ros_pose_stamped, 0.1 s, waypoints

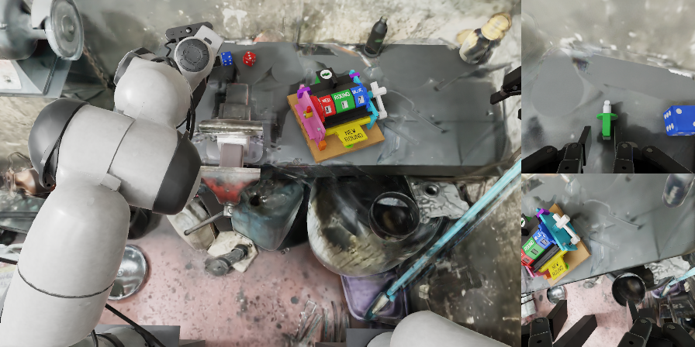R 488 -491 309, 15 30 -94, -27 -90 -33, 66. L 798 193 30, 57 14 -81, 25 -97 1, 28. Camera 72 -2 922, 39 0 -92, 2 -100 1
right_pose: {position: {x: 0.4877, y: -0.4912, z: 0.3089}, orientation: {x: -0.974, y: 0.149, z: -0.051, w: 0.160}}
right_gripper: {position: 0.0663}
left_pose: {position: {x: 0.7978, y: 0.1932, z: 0.0299}, orientation: {x: -0.943, y: -0.119, z: -0.308, w: 0.035}}
left_gripper: {position: 0.0283}

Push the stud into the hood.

right_pose: {position: {x: 0.4876, y: -0.4912, z: 0.3089}, orientation: {x: -0.974, y: 0.149, z: -0.050, w: 0.162}}
right_gripper: {position: 0.0665}
left_pose: {position: {x: 0.8058, y: 0.1911, z: 0.0240}, orientation: {x: -0.943, y: -0.110, z: -0.312, w: 0.033}}
left_gripper: {position: 0.0285}
